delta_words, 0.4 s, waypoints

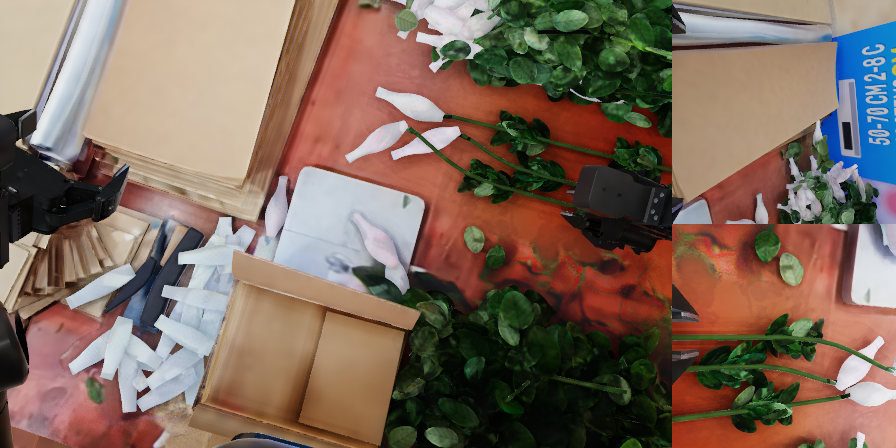R 310 947 218, -39 87 28, 28 -18 94, 21. L -257 757 245, 42 57 71, 86 1 -51, 107. Camera 1002, 0 98 20, 100 0 0

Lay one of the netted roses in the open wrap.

R left 11 down 32 away 9 tipaway 0 close 3
